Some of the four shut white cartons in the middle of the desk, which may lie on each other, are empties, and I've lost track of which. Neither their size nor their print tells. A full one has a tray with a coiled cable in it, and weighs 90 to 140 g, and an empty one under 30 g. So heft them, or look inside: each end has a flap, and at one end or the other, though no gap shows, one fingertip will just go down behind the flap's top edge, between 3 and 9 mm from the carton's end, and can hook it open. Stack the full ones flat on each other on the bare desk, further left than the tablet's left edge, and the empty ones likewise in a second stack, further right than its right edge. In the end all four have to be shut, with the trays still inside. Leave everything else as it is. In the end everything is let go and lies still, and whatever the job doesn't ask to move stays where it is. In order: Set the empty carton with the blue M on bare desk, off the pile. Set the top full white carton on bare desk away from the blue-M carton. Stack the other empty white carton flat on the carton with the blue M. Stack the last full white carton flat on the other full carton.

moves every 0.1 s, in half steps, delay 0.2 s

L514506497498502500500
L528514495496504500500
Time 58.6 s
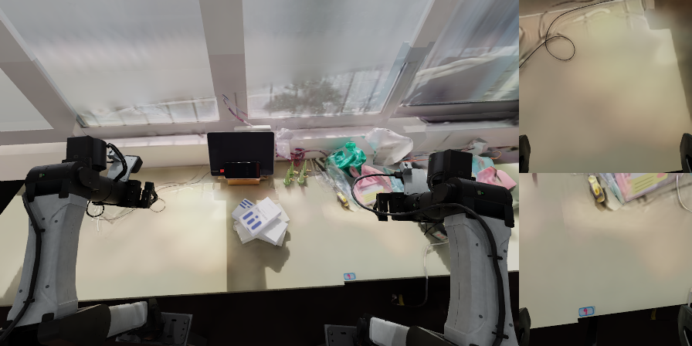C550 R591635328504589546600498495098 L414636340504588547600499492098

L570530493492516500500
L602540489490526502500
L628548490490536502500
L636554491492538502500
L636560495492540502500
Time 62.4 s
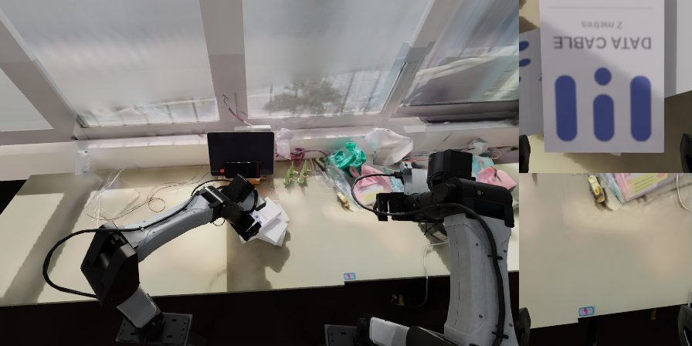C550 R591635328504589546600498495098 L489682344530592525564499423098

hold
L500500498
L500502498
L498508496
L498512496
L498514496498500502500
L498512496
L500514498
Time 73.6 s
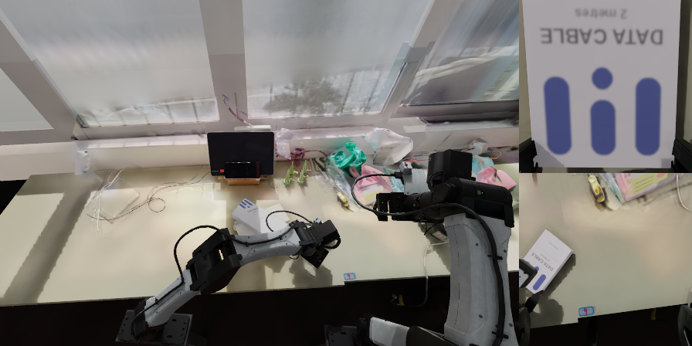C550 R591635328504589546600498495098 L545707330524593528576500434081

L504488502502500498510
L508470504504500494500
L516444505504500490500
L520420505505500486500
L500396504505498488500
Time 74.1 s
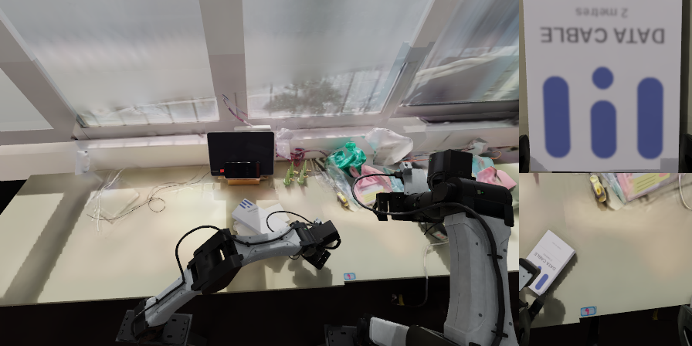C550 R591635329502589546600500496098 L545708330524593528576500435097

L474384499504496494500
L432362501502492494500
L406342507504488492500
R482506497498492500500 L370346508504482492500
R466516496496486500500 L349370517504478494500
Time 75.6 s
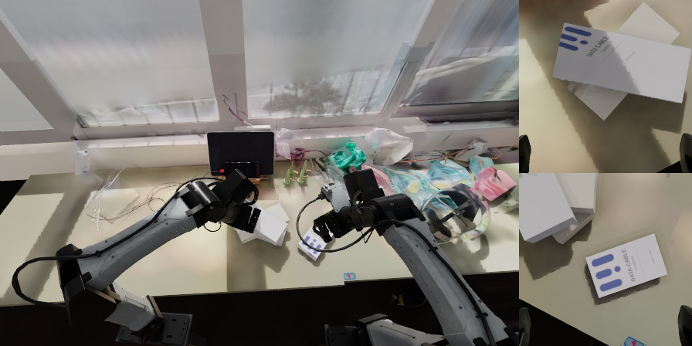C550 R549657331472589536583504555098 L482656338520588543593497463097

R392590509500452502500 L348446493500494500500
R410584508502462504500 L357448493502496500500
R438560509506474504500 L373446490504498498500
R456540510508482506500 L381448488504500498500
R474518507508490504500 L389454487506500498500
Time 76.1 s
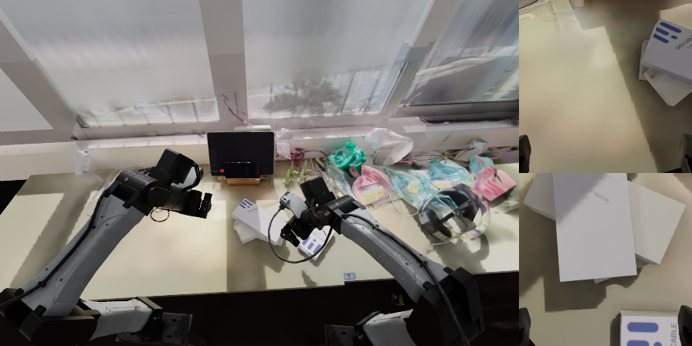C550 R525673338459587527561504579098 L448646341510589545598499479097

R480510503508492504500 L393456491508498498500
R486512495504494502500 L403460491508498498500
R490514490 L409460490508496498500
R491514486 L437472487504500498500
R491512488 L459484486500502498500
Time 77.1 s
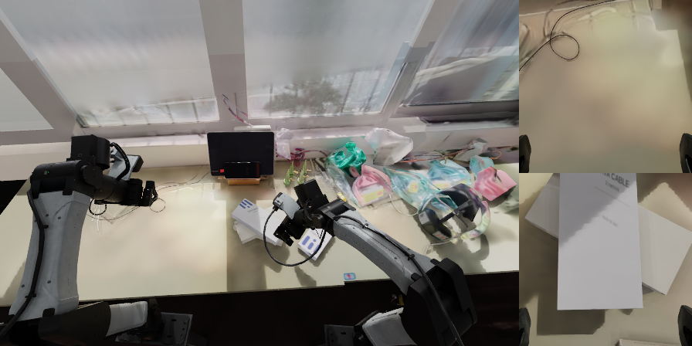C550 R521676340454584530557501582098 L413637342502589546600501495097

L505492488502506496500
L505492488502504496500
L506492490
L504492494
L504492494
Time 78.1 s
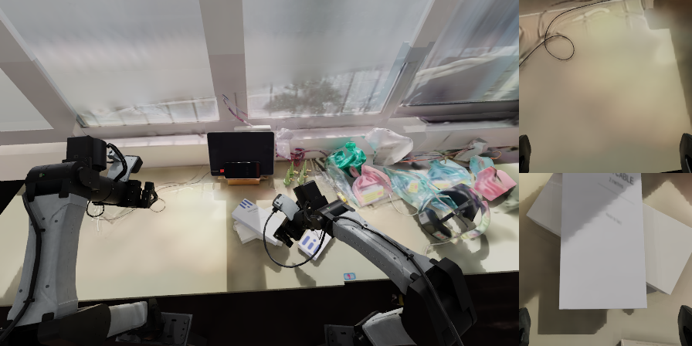C550 R521677340454584530556501583098 L414636340505588547600499492097

R496516498496500498500
R494532494492502494500
R494548494492502494500
R496560496492502494500
R502560500492504494500
R504556502494506496500
R500534510500506500500
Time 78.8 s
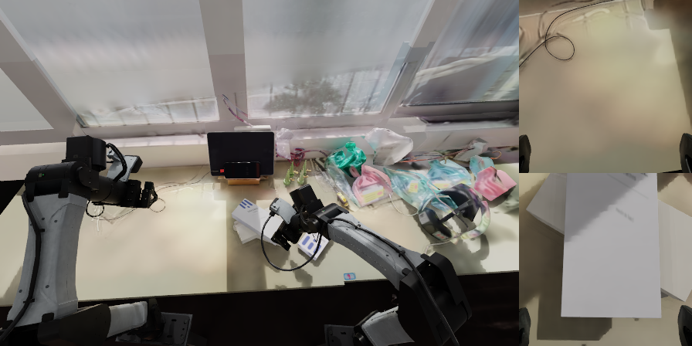C550 R519682339454585527555502584098 L414636340505588547600499492097

R497514516504506502500
R497506514
R502508508
R504512504496506496500
R504512504496506496500
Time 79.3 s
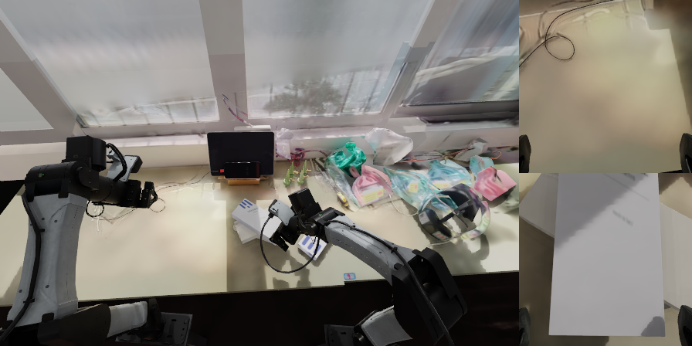C550 R517685340453583530555501584098 L414636340505588547600499492097

R504512504496506496500
R504512504496506496500
R504508504
R504504504
hold
hold
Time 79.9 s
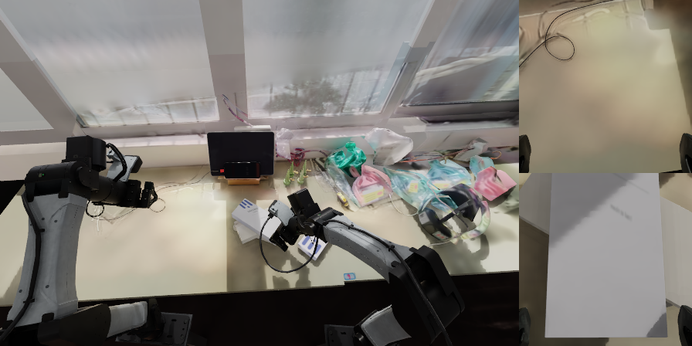C550 R518687341454584530556501583098 L414636340505588547600499492097

hold
hold
R498496502
R498496502
R498494504
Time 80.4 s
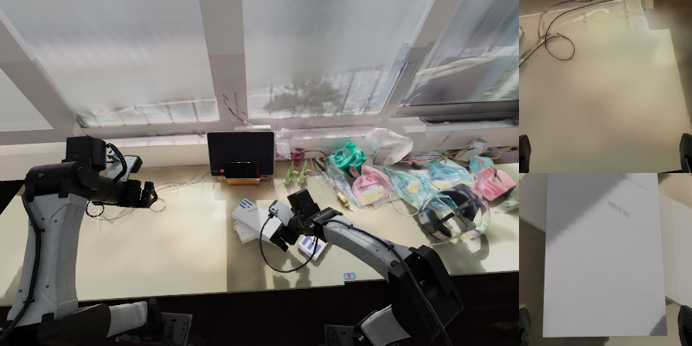C550 R518687341455584530557501582098 L414636340505588547600499492097

R498496504
R498494504
R498496502
R498496502
R500500500
R500502500
R502508498
R502512496498500500500
R504518494
R504524494
R504528494
R508534490
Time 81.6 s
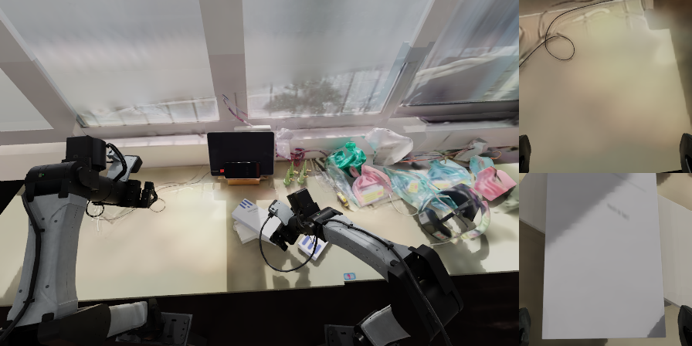C550 R518687341455584530557501582098 L414636340505588547600499492097

R506530490
R506524492498500498500
R504518492498500500495
R506518490498500500495
R507520488496500498495
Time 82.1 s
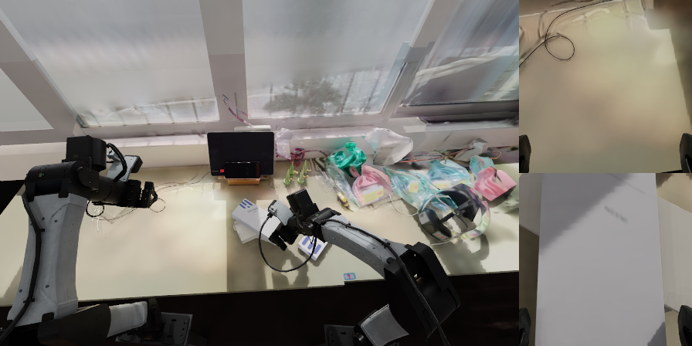C550 R517688342454583531557501582097 L414636340505588547600499492097

R507520488496500498495
R507518488496500498495
R506514492498500498495
R502508496498500500495
R502504498
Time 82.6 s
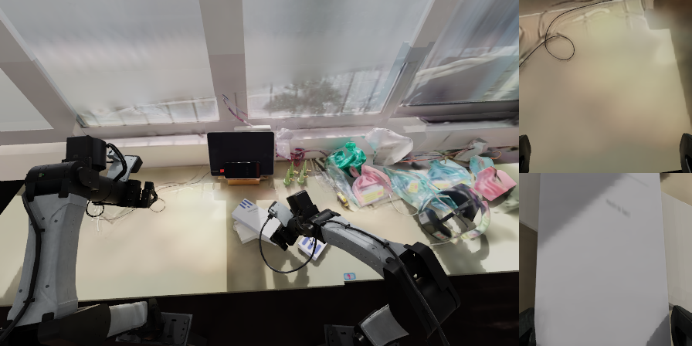C550 R518690341455584530557501582088 L414636340505588547600499492097

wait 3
R498494500502498502500
R496488502
R494478504504498502500
R494468506
R494460508
R494452508506500504500
R496456506504500504500
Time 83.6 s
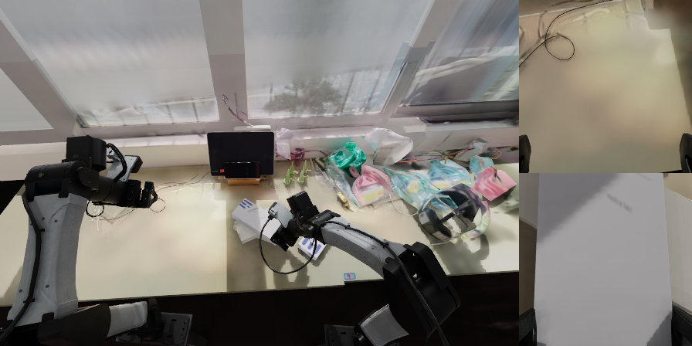C550 R518690341455584530557501582085 L414636340505588547600499492097

R498460504504500502500
R496460506
R494460510506498504500
R495460512508500506500
R493460512508498506500
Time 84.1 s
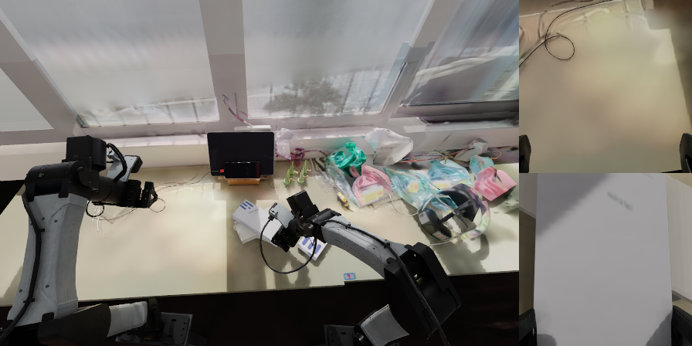C550 R519690339457586527557503582085 L414636340505588547600499492097

R490460510508498506500
R490460510508498506500
R490462510508498506500
R492468510508500506500
R494480506504500504500
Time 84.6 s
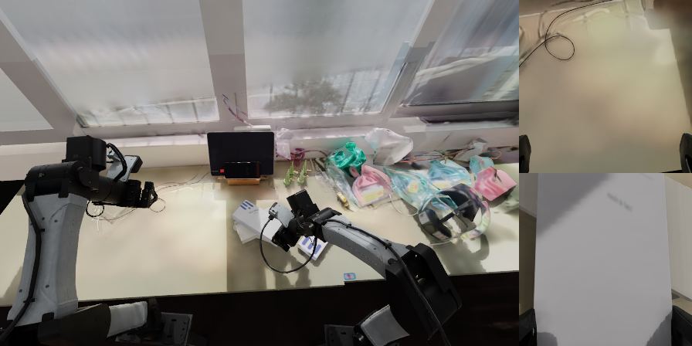C550 R519689340456586527557503582085 L414636340505588547600499492097

R496492502
hold
hold
hold
hold
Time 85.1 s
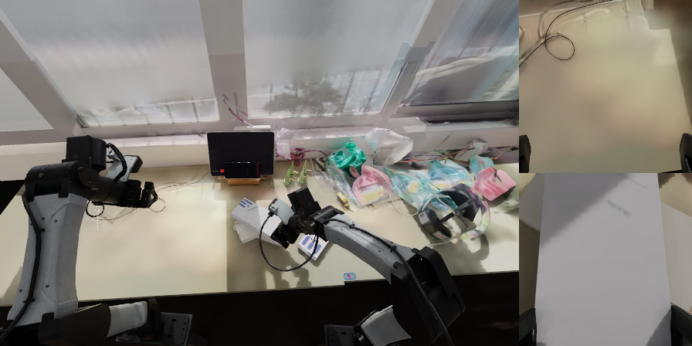C550 R518685341454584530557501582085 L414636340505588547600499492097

R502504500
R502504500
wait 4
R504516494498500498500
R506528490494500496500
R506532490
R506536492496500496500
R504534496498500498500
R502532498498500498500
R504532494
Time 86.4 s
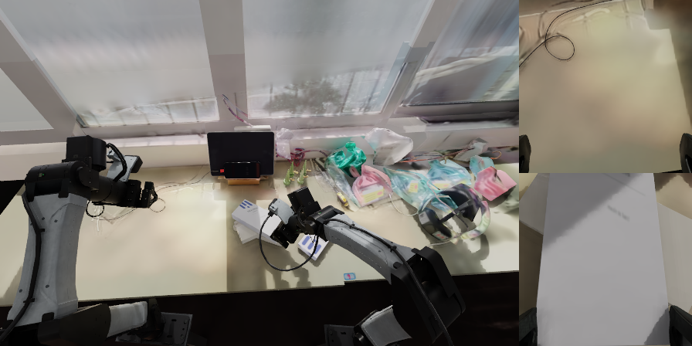C550 R517685341454583531556501583085 L414636340505588547600499492098

R506534492
R508534492496500496500
R508534492496500496500
R508534490494500496500
R508534490494500494500
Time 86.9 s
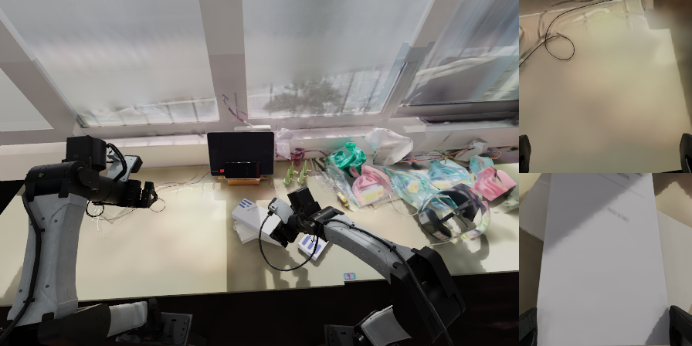C550 R517685342453582532556500583085 L414636340505588547600499492098

R506530490494500496500
R506524492496500496500
R504514496
R504506498
R502504498
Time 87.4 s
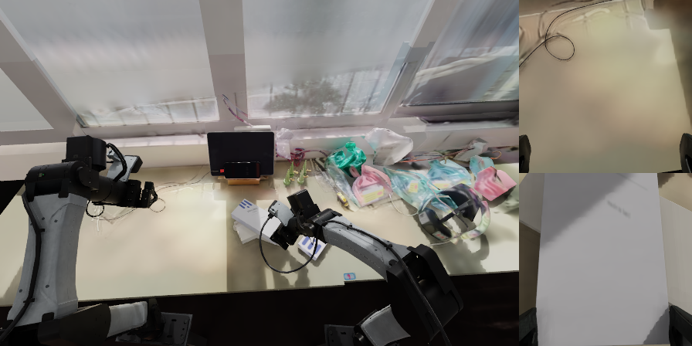C550 R518688341454583530556501583085 L414636340505588547600499492098

hold
hold
hold
R502500502500500500513
R502500502500500500513
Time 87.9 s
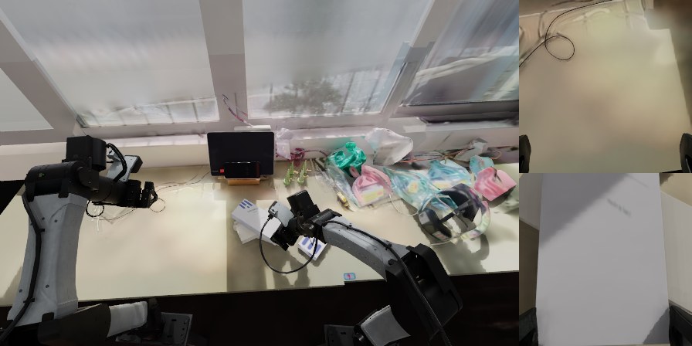C550 R518689341454584530556501583085 L414636340505588547600499492098

R500500500500500500507
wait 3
R496482506504500502500
R493468512506500504500
R493434518512500505500
R491398526518500509500
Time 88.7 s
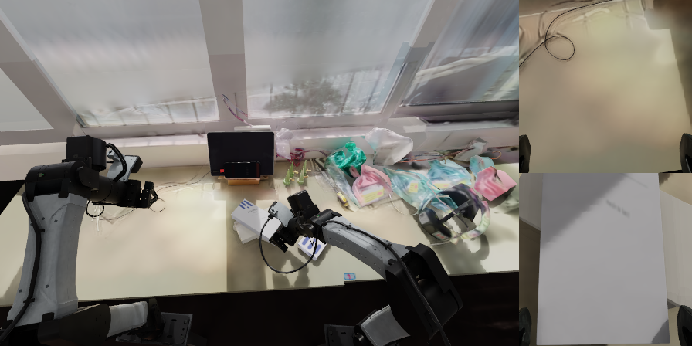C550 R518689341454584530556502583097 L414636340505588547600499492098

R497394518516500509500
R508404504510500506500
R512436493504500502500
R510458496502500502500
R504462504
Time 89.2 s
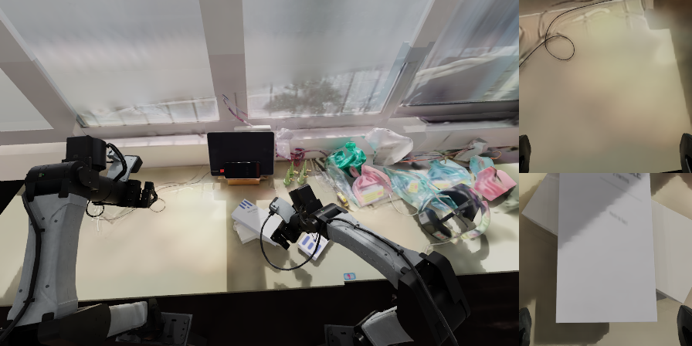C550 R519681339455585528556502583097 L414636340505588547600499492098

R498460510508500506500
R497456512510500506500
R497458512510500506500
R497456514510500508500
R495456514510500508500
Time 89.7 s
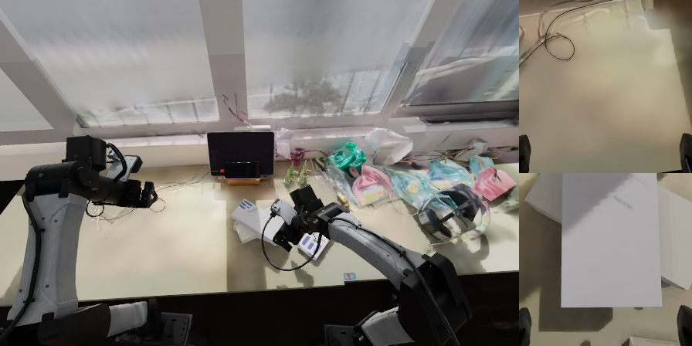C550 R520681337457586526556503583097 L414636340505588547600499492098

R497462512508500506500
R496476506504500504500
R498492502
hold
hold
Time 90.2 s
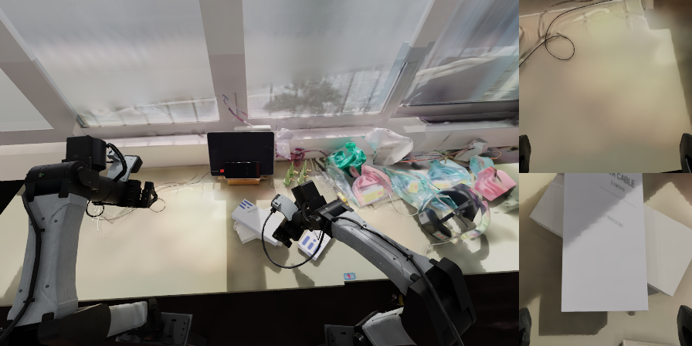C550 R520676339455584530556501583097 L414636340505588547600499492098

hold
R500518496496500498500
R500534494492502496500
R500552492492502494500
R500568492490502494500
R500584490490502494500
R501590488488502493500
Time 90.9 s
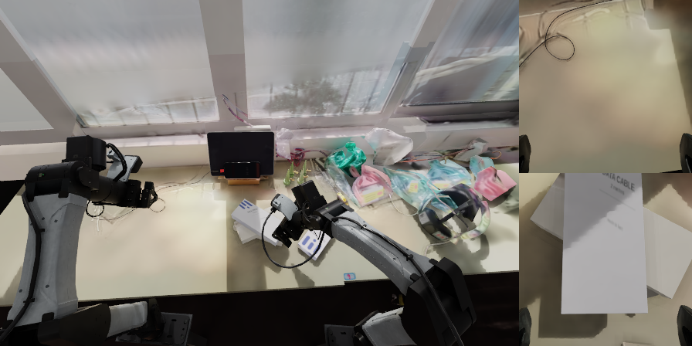C550 R519676339454584530556501583097 L414636340505588547600499492098

R498566494494502496500
R494542502498502500500
R496532500
R500536492494502496500
R501538488492502494500
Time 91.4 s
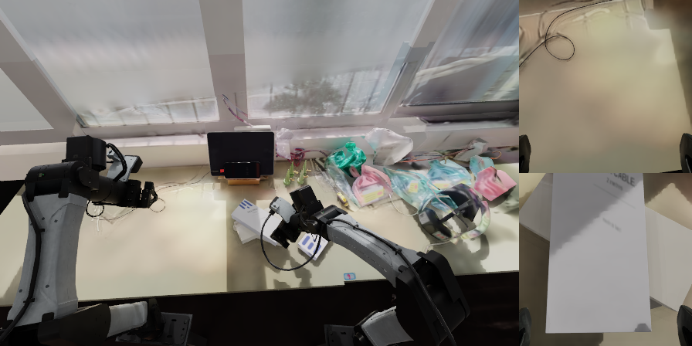C550 R518682342453582532556500583097 L414636340505588547600499492098

R501540488492502494500
R503540488492502494500
R503540488492502494500
R506534490492502496500
R504520496
R500508498
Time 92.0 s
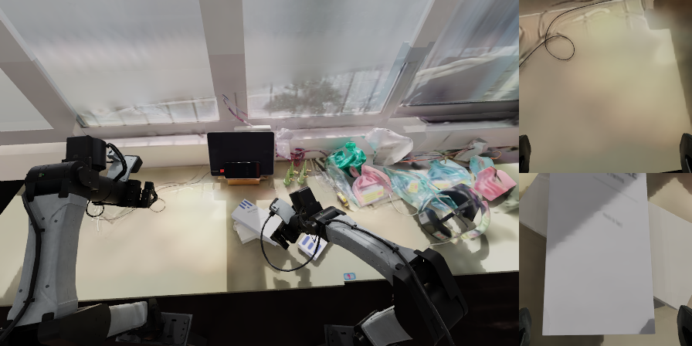C550 R518685341454583531556501583097 L414636340505588547600499492098

hold
hold
hold
R502508496498500498500
R502514494
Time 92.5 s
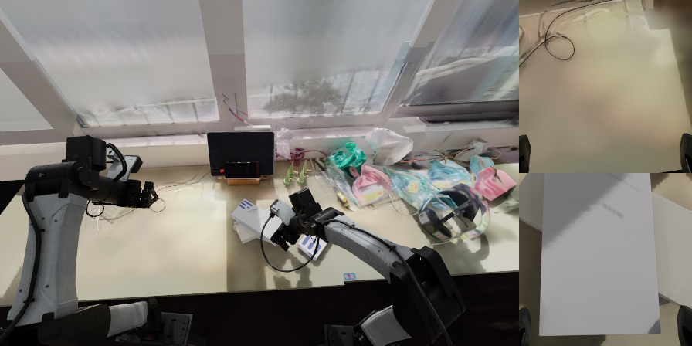C550 R519687341454584530557502582097 L414636340505588547600499492098

R502516494
R500514496
R498512498
R498514498
R500516496
R500516496
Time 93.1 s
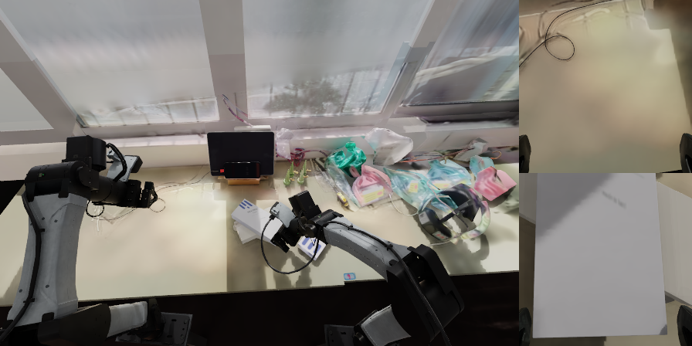C550 R519690340455584530557502582097 L414636340505588547600499492098

R498508500
R494500504502498500500
R494496504502498502493
R494494504502498502493
R496494502502498500486
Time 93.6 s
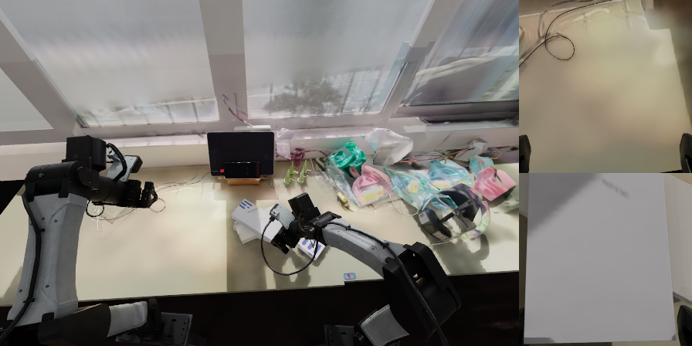C550 R519692340455584529557502582096 L414636340505588547600499492098

R496494502502498500486
R496494502502498500486
R496494502502498500486
R496494502502498500493
R496494502502498500493
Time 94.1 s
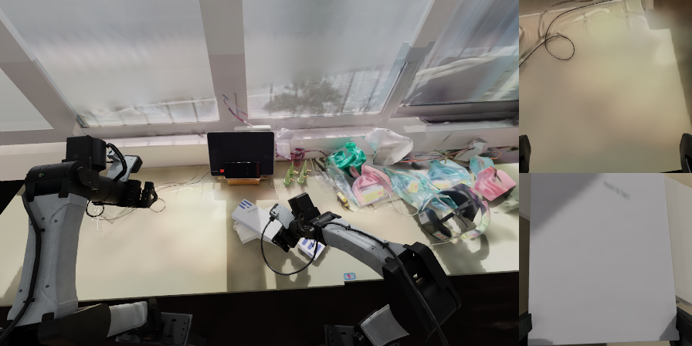C550 R519692340455584530557502582085 L414636340505588547600499492098

R494488504502500502493
R494482506504500502490
R492472510506500504490
R493462512506500504490
R493454512506500504490
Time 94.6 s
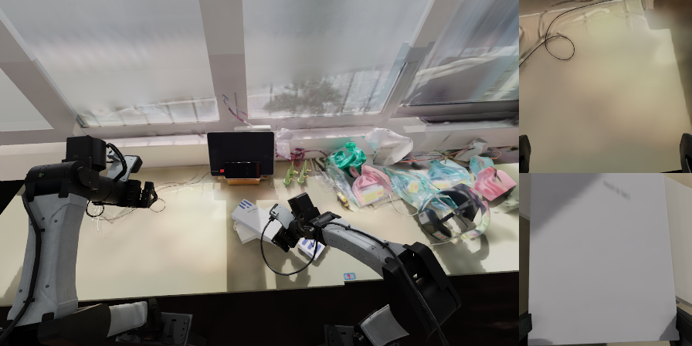C550 R519692340455584530557501582085 L414636340505588547600499492098

R493448512506500506490
R494456508504500506490
R498466502502500504490
R496468502504500504490
R494466508506500506490
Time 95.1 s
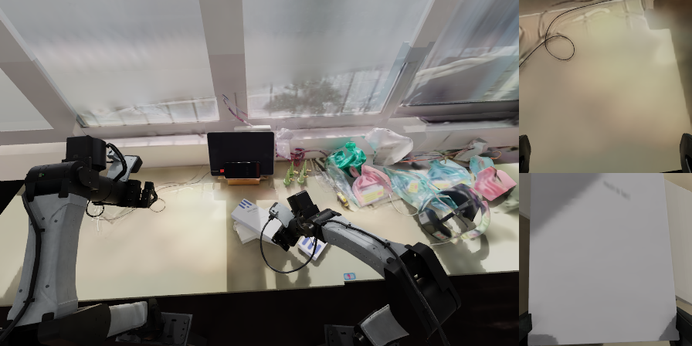C550 R519690340457586528557502582085 L414636340505588547600499492098

R494464508508500506490
R494464508508500506490
R494464508508500506490
R494466508508500506490
R494466508506500506490
R494474508506500506490
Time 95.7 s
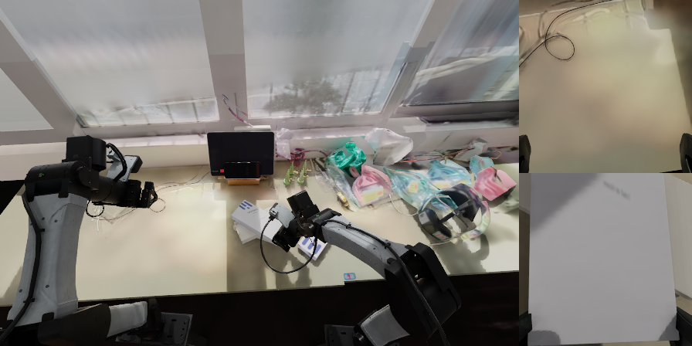C550 R519690340457586528557502582085 L414636340505588547600499492098

R496486504
hold
hold
hold
R504520492494498498490
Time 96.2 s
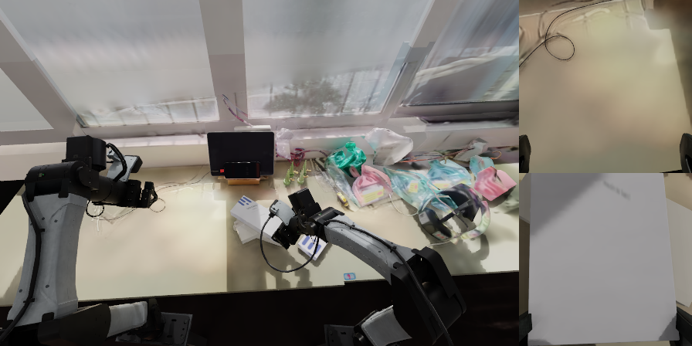C550 R519686341455584530557501582085 L414636340505588547600499492098

R509540484490500496490
R507548488492500496490
R508556490494500498490
R506548492494500498490
R504542494494500498490
R504538492492500496490
R507542488490500494490
